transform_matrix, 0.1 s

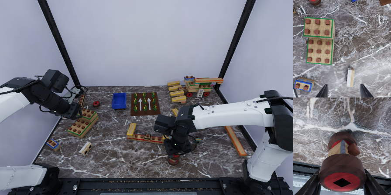R 116 -117 71, 0 1 -100, 26 -97 -1, 51. L 236 331 207, 39 -11 -91, -27 -96 0, 43. Camera -179 3 660, 76 1 -65, 0 -100 -1
right matrix: 0.966 0.259 0.003 0.116 0.259 -0.966 0.007 -0.117 0.005 -0.006 -1.000 0.071; gripper: 0.051
left matrix: 0.882 -0.265 0.390 0.236 -0.243 -0.964 -0.107 0.331 0.405 -0.001 -0.914 0.207; gripper: 0.043

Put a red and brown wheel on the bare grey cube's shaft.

right matrix: 0.971 0.241 -0.003 0.113 0.241 -0.970 -0.020 -0.121 -0.008 0.018 -1.000 0.065; gripper: 0.010
left matrix: 0.882 -0.266 0.390 0.236 -0.243 -0.964 -0.106 0.331 0.404 -0.001 -0.915 0.207; gripper: 0.044
